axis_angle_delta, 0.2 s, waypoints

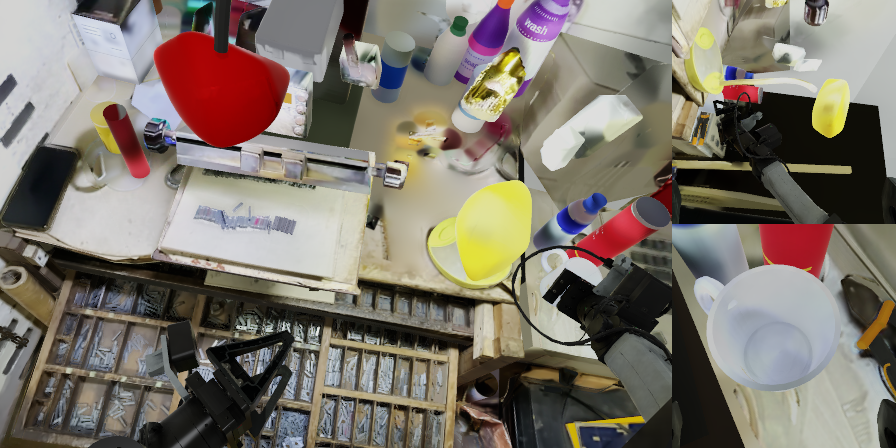R 566 -417 3, 65 -20 -73, -30 -95 -1, 96. L 242 73 235, 85 -53 -8, 13 6 99, 98. Camera 143 50 732, 50 2 -87, 26 -96 13

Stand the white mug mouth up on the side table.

right position: -1.6 0.5 5.7; rotation: -0.46 -0.89 0.00 1.7; gripper: 9.8
left position: 0.0 0.0 0.0; rotation: -0.41 -0.84 0.36 0.1
